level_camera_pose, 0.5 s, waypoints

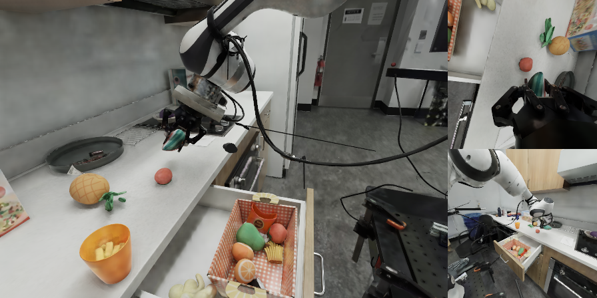R -166 273 604, -55 83 -12, -83 -55 2, 44. Camera 577, -2 44 90, 100 4 0
R458568401445583488417445502044

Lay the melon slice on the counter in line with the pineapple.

R437576421438578503425439527004
